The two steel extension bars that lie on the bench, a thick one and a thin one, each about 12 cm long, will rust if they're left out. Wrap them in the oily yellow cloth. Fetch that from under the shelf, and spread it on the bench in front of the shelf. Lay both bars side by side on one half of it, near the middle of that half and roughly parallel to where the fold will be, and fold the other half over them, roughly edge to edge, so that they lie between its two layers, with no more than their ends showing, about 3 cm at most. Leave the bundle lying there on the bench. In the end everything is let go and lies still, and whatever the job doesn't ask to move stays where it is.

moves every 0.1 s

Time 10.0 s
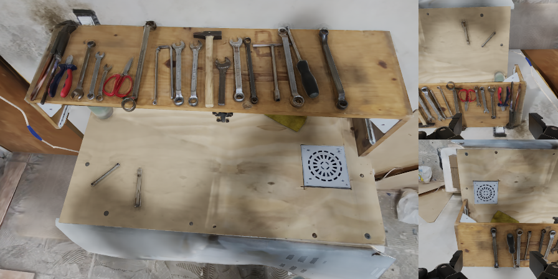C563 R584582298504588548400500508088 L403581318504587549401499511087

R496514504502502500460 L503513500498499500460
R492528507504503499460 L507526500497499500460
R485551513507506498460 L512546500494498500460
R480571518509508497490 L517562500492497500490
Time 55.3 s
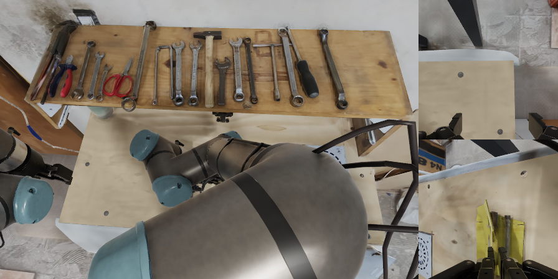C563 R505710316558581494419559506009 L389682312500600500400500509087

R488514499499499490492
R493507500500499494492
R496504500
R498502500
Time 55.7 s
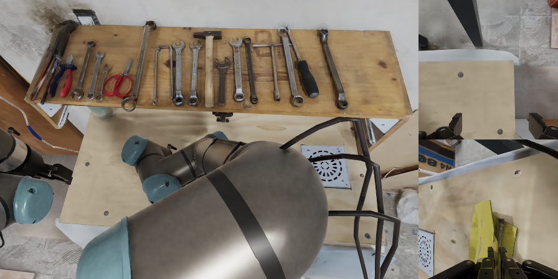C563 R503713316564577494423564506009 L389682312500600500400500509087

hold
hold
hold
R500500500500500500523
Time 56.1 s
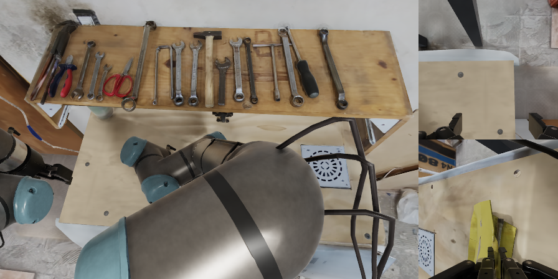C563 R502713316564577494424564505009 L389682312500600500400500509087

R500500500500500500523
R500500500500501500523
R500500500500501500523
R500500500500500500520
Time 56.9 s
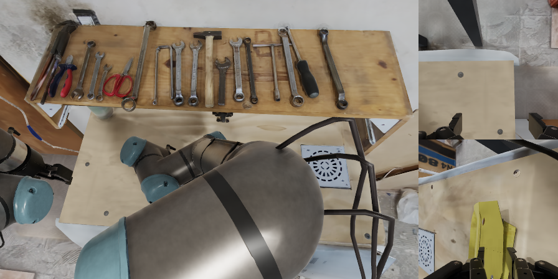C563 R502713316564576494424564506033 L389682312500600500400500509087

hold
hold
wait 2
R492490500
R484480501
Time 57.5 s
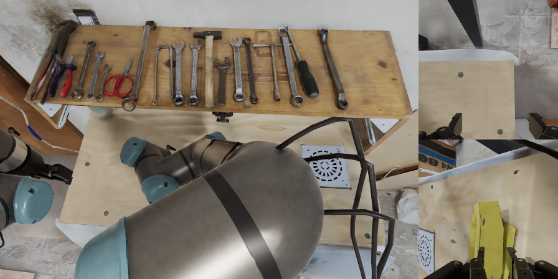C563 R502713315564576494424565505033 L389682312500600500400500509087

R481468501500501503540
R479459502501501507540
R494453500502501516540
R508449497502500525540
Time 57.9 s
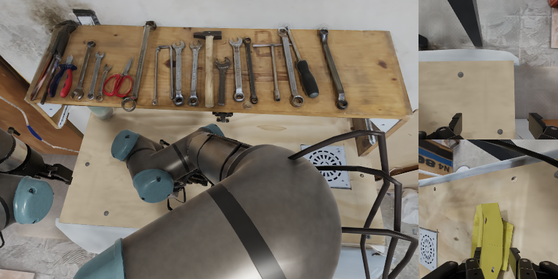C563 R498705315560580494420560506049 L389682312500600500400500509087

R527445494503500535540
R540441492504500543532
R544442492504500545516
R545444492505500545515
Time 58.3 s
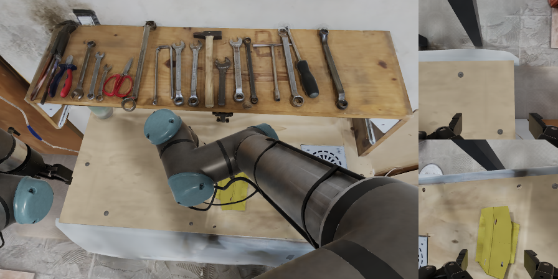C563 R506691314531595495405531507080 L389682312500600500400500509087

R538453493505500538512
R531461494504500531500
R521473496503500521500
R513482498502500513500
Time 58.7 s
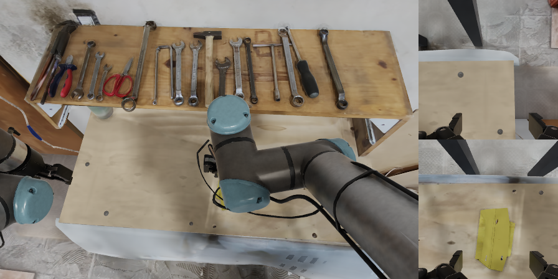C563 R514682312504600498400504508088 L389682312500600500400500509087

R507490499501500507500
R504494500501500503500
R502497500
R501498500
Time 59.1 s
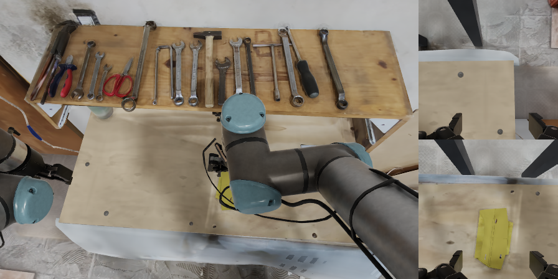C563 R515680312500600499400500508088 L389682312500600500400500509087

hold
hold
hold
hold
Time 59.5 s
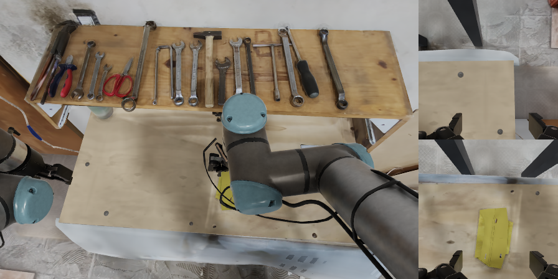C563 R516680312500600499400500508088 L389682312500600500400500509087

hold
hold
hold
hold
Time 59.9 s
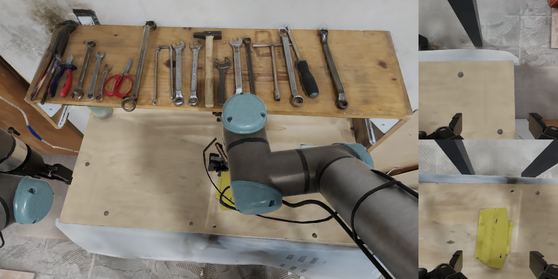C563 R516680312500600499400500508088 L389682312500600500400500509087

hold
hold
hold
hold
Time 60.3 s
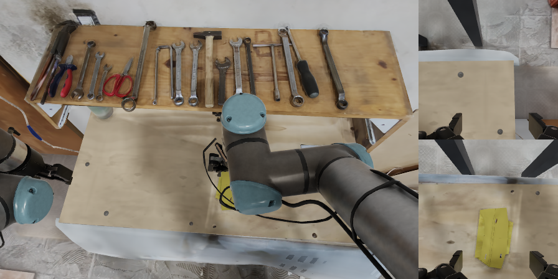C563 R516680312500600499400500508088 L389682312500600500400500509087

hold
hold
hold
hold
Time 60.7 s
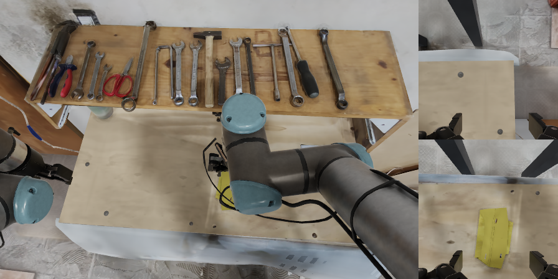C563 R516680312500600499400500508088 L389682312500600500400500509087

done
